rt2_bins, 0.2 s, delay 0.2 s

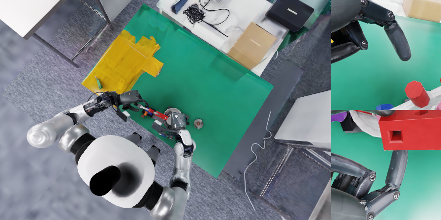R 356 -34 202, -10 46 -88, 93 35 8, 26, tips 74 130 60, 55 129 143, 33 96 74, 11 104 76, -12 113 68. L 320 118 216, 6 -75 -66, -68 45 -57, 67, tips 57 -115 107, 1 -156 154, -10 -96 73, -31 -98 75, -50 -97 68. Camera 291 -68 1117, 11 7 -99, 59 -80 1

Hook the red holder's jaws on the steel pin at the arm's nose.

0 127 128 127 128 128 124 214 128 128 128 128 128 128 128 128 128 128 128 128 128 128 128 128 128 128 128 128 128 66 128 128 128 128 128 128 128 128 128 128 128 128 128 128 128
